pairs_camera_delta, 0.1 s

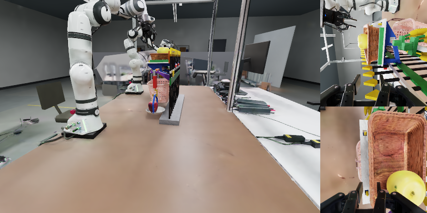R -82 -505 1240, 23 93 29, 95 -16 -25, 32. L 123 -576 1580, -3 51 -86, 1 86 51, 43. Camera 454, 0 -95 -32

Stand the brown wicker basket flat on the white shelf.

R: position x=-1 y=-1 z=-1 rotation rx=+0.0 ry=+0.2 rz=+0.0 grip=+1 | L: position x=+0 y=+0 z=+0 rotation rx=+0.1 ry=+0.0 rz=+0.0 grip=+1
